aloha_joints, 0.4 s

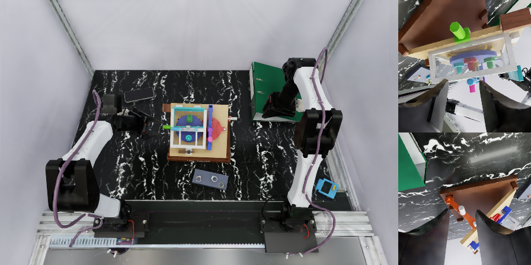R joints -2 124 118 -91 -10 98, 397 -253 154, -11 18 -98, -97 18 14, 36. L joints -1 83 56 -32 35 -69, 321 179 168, 42 -58 -69, 68 -30 67, 44. Camera -178 10 968, 51 1 -86, 0 -100 -1
[-0.010, 1.443, 0.979, -0.561, 0.614, -1.202, 0.51, -0.034, 2.162, 2.054, -1.586, -0.173, 1.718, 0.41]

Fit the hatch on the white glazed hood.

[0.006, 1.416, 0.870, -0.439, 0.780, -1.418, 0.51, -0.149, 1.968, 1.851, -1.563, 0.036, 1.703, 0.99]
